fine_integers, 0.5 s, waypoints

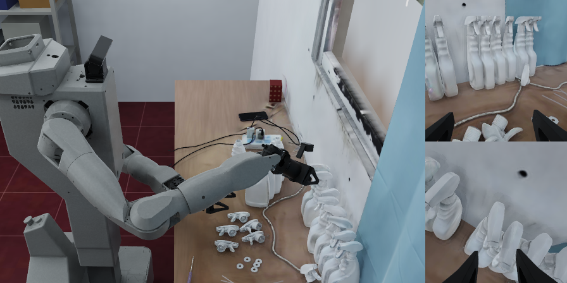R 849 -215 315, 75 23 -62, 51 -80 32, 36. L 567 -148 155, 93 -35 4, -35 -94 -2, 74. Base. Camera 538 -1579 1404, -2 83 -56, 100 2 0
84924,-21504,31480,26091,9709,13374,3627,56749,-14823,15547,19867,-3824,20698,7446,0,0,0

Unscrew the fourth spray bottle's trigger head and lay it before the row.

86832,-21926,29901,27580,7220,12738,3075,58245,-16023,13663,20020,-3915,20955,7566,-21,7,-3
